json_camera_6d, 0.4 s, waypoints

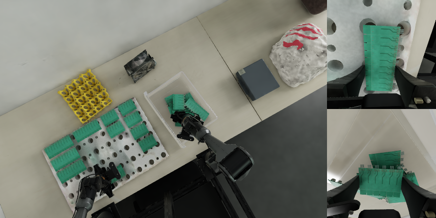R 112 44 1071, -4 -13 99, -97 -25 -7, 83. L -272 344 1018, 4 22 98, 52 83 -21, 59. Camera 1111, 0 -15 -99
{"right": {"position": [0.112, 0.044, 1.071], "rotation": [-0.252, 0.961, 0.112, -0.967, -0.246, -0.066], "gripper": 0.083}, "left": {"position": [-0.272, 0.344, 1.018], "rotation": [0.854, -0.514, 0.080, 0.518, 0.830, -0.207], "gripper": 0.059}}

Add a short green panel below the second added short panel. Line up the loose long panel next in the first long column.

{"right": {"position": [0.068, 0.035, 1.008], "rotation": [-0.459, 0.885, 0.076, -0.887, -0.452, -0.093], "gripper": 0.042}, "left": {"position": [-0.293, 0.337, 0.987], "rotation": [0.615, -0.778, 0.132, 0.788, 0.596, -0.157], "gripper": 0.048}}
